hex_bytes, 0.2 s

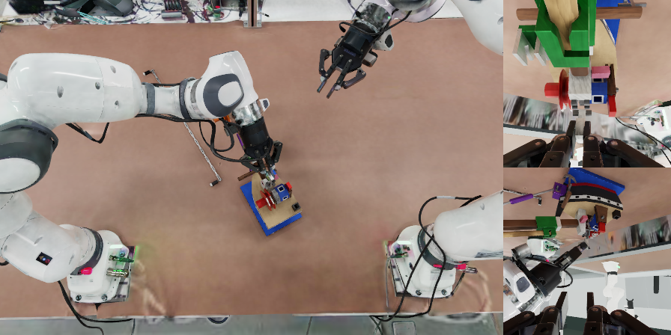R 190 668 459, -55 40 -74, 81 2 -59, 22. L 46 816 275, 32 70 -64, 89 1 46, 8. Camera 1042, -1 94 34, 100 1 0

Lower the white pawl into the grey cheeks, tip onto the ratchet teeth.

800800800800800800BFE8187F182680A7F27F7FFF
